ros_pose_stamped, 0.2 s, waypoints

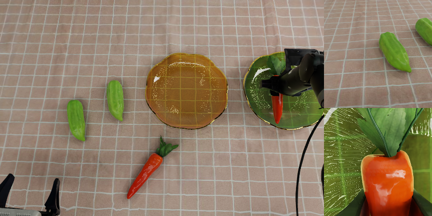R 444 -354 37, 15 -2 -99, -3 -100 2, 30. L 174 284 125, 93 -7 -35, -9 -99 -4, 101. Camera 154 -27 745, 31 2 -95, 1 -100 -2
right_pose: {position: {x: 0.4437, y: -0.3542, z: 0.0374}, orientation: {x: 0.997, y: -0.016, z: 0.077, w: 0.010}}
right_gripper: {position: 0.0303}
left_pose: {position: {x: 0.1744, y: 0.2840, z: 0.1251}, orientation: {x: 0.820, y: -0.050, z: 0.570, w: 0.009}}
left_gripper: {position: 0.1014}

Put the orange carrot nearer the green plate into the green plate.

right_pose: {position: {x: 0.4518, y: -0.3533, z: 0.0273}, orientation: {x: 0.996, y: -0.013, z: 0.085, w: 0.004}}
right_gripper: {position: 0.0000}
